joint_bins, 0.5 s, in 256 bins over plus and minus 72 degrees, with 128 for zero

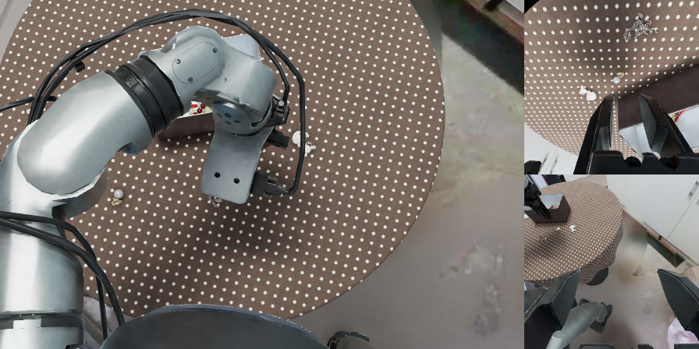R joints 20 -36 -72 -47 25 74 80, 156 -277 192, 75 35 -56, 36 -93 -10, 82. L joints -96 31 -90 38 19 -60 -63, 311 56 68, 6 1 -100, 15 99 2, 26. Camera 103 7 718, 25 4 -97, 16 -99 0

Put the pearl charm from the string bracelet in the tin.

128 128 128 128 128 128 128 255 137 123 128 134 144 130 141 77
